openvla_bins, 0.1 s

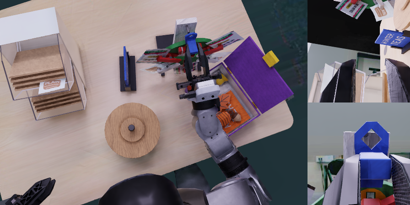R 84 -115 777, -19 -96 -19, 98 -20 3, 18. L -225 178 781, 70 -70 15, 12 32 94, 19. Camera 968, 0 -20 -98

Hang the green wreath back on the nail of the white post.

128 128 128 128 128 128 11 128 128 128 128 128 128 62
